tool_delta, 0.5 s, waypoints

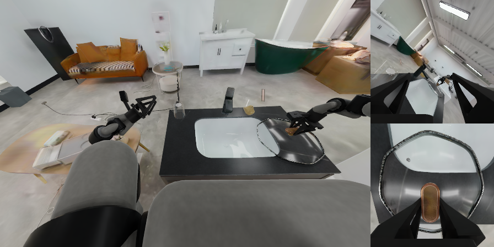R 540 491 398, -25 97 0, -1 0 100, 34. L -158 306 451, 76 -27 59, 26 -70 -66, 90. Base. Camera 554, -3 72 70, 100 5 0

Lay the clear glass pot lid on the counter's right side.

R498501500499500500466 L500500500500500500499 B500500500
